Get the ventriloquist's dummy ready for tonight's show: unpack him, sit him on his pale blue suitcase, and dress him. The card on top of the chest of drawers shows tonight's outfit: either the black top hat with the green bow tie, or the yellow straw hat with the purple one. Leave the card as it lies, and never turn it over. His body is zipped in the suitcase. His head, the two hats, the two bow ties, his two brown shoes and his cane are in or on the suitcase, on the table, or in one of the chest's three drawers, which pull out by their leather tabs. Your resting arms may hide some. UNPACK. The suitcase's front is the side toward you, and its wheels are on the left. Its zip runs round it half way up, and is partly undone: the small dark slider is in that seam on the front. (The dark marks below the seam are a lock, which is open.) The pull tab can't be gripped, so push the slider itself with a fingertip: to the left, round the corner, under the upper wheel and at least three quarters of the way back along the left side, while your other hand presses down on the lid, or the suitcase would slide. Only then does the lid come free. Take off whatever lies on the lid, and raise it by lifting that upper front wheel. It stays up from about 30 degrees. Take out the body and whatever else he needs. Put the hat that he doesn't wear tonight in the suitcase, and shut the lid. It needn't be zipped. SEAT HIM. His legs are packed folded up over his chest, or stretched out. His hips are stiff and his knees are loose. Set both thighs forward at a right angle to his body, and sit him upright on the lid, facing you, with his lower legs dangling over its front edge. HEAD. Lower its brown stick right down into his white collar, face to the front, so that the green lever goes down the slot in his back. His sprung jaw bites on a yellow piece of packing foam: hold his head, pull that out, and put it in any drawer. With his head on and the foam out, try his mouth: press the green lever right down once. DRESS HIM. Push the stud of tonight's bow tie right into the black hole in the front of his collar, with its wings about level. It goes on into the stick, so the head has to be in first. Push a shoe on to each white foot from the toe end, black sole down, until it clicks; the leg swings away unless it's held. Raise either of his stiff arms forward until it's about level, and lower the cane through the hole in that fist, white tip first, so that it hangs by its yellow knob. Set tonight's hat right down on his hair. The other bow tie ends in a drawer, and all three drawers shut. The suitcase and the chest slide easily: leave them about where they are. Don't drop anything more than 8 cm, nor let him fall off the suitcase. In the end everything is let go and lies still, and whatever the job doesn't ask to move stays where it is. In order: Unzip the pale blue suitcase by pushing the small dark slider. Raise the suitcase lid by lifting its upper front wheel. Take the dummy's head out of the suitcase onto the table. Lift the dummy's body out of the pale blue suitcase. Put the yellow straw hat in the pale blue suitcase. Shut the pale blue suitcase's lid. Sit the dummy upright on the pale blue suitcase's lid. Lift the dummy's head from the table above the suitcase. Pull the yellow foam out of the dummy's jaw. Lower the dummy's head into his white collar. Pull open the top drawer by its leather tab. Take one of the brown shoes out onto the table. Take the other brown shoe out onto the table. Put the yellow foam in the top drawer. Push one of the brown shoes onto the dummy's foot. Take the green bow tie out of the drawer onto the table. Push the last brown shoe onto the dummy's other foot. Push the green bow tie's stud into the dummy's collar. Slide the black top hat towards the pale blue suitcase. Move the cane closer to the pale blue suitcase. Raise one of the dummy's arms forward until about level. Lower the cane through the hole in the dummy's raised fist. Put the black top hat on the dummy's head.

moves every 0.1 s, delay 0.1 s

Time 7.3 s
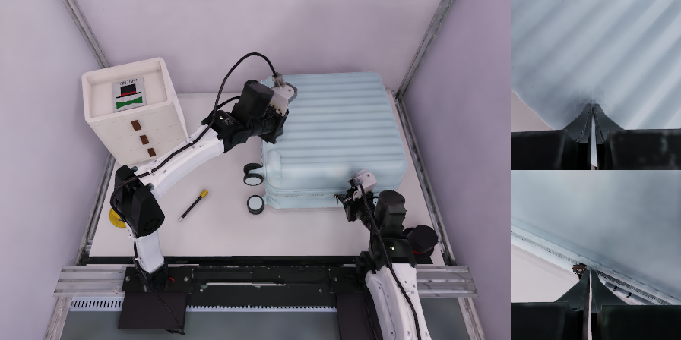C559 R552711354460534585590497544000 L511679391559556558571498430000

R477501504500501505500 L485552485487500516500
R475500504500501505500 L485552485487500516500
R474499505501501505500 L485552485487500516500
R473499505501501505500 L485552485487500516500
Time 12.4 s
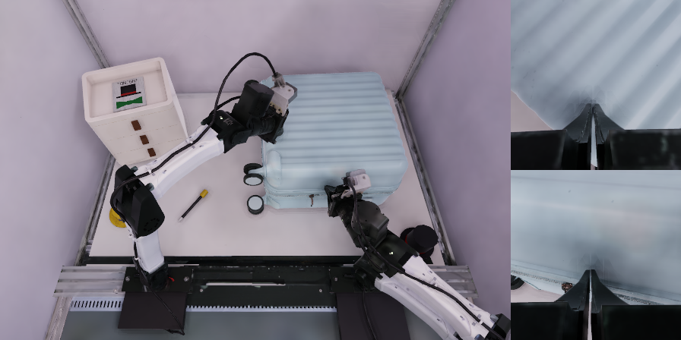C559 R542699355470517594595508529000 L511679392559556558571498430000

R487550500485484485500 L485552484487500516500
R488549498486488487500 L485552483487501516500
R491548494486490489500 L486552481486502516500
R493537492490494491500 L486552480485502515500
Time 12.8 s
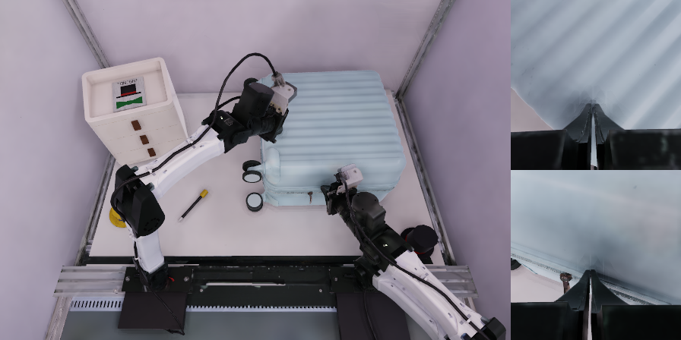C559 R539704357462526589592504538000 L511679393558555560572500431000

R492531493493496493500 L486552480485502515500
R486529492493496494500 L486552480485502515500
R482527492493496496500 L486551480485502515500
R481524493494498497500 L486551480485502515500
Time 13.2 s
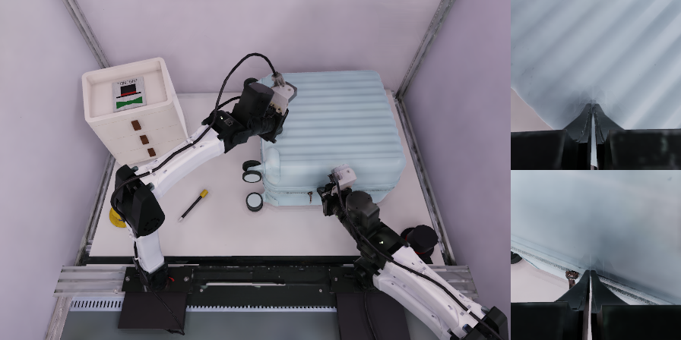C559 R535706357461527588592502540000 L511679393558555560572500431000

R481521493494500498500 L486551480485502515500
R481521493494501498500 L486552480485502515500
R481519494494502498500 L486551480485502515500
R482515495495504499500 L486551480485502515500
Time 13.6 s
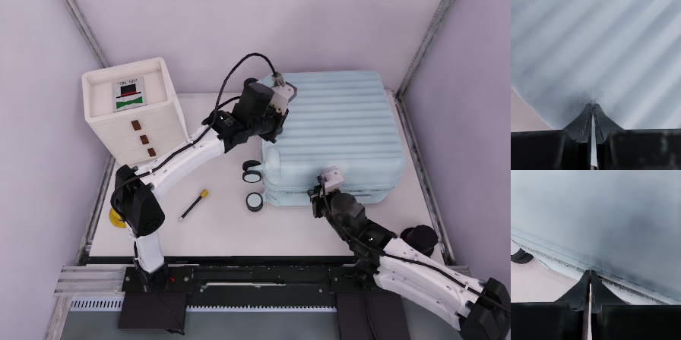C559 R528708356461529588592502540000 L511679393558555560572500431000

R482513495495504499500 L486551480485502515500
R488511496496503499500 L486551480485502515500
R490510496497503499500 L486551480485502515500
R491508496497502499500 L486551480485502515500
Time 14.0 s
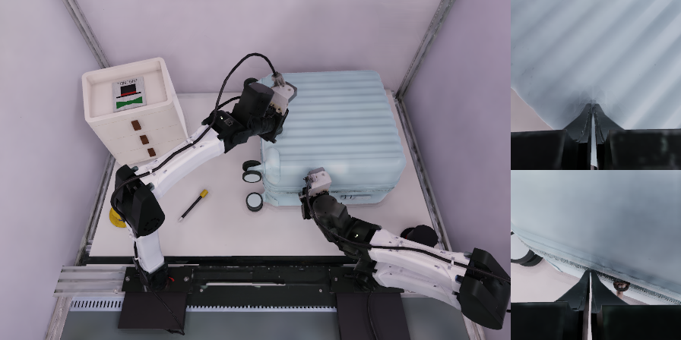C559 R523709356466531589594503535000 L511679393558555560572500431000

R489510495496501498500 L486551480485502515500
R493512495496500497500 L486551480485502515500
R495513494496500497500 L486551480485502515500
R495513494496500497500 L486551480485502515500
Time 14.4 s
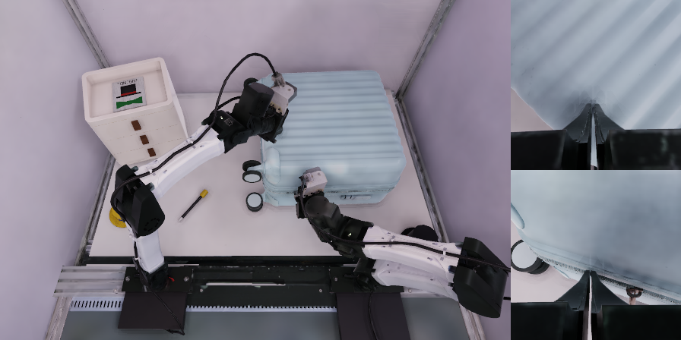C559 R520709356468530590594504533000 L511679393558555560572500431000

R493513494496500497500 L486551480485502515500
R492512494496499496500 L486551480485502515500
R493513494496499496500 L486551480485502515500
R496513494496499496500 L486551480485502515500
